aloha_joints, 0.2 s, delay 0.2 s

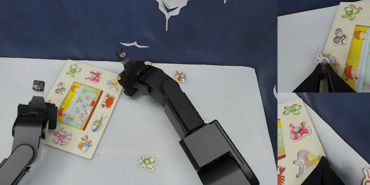R joints -33 3 34 -63 -20 21 41, 544 49 22, 49 58 -66, 76 -65 0, 0. L joints 3 -30 -26 105 11 31 -57, 419 281 38, 70 19 -68, 4 -97 -23, 11. Camera 96 -21 747, 47 1 -88, 3 -100 0
[0.060, -0.521, -0.454, 1.833, 0.187, 0.536, -0.994, 0.11, -0.573, 0.044, 0.595, -1.094, -0.340, 0.372, 0.707, 0.00]

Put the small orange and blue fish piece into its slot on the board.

[0.068, -0.508, -0.466, 1.811, 0.185, 0.528, -0.988, 0.00, -0.571, 0.041, 0.596, -1.095, -0.337, 0.359, 0.727, 0.00]
